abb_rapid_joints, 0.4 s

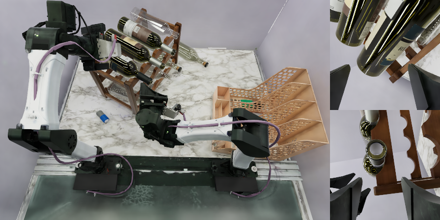R joints 78 101 62 27 76 108, 250 98 251, 100 3 -6, -6 12 -99, 61. L joints -2 84 107 -72 23 84, 355 266 349, 60 -39 -70, -78 -7 -62, 87. Camera -146 20 843, 47 -1 -88, 2 -100 2
T_ROB_R: MoveAbsJ [77.8,101.4,61.8,27.5,75.6,108.4], vmax, fine, tool0;
T_ROB_R: g_MoveTo 60.7;
T_ROB_L: MoveAbsJ [-1.6,84.1,107.1,-71.8,22.6,84.4], vmax, fine, tool0;
T_ROB_L: g_MoveTo 87.4;

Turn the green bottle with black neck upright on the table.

T_ROB_R: MoveAbsJ [78.3,101.4,63.8,22.2,76.8,113.7], vmax, fine, tool0;
T_ROB_R: g_MoveTo 59.7;
T_ROB_L: MoveAbsJ [-7.0,91.9,113.9,-81.2,8.3,105.7], vmax, fine, tool0;
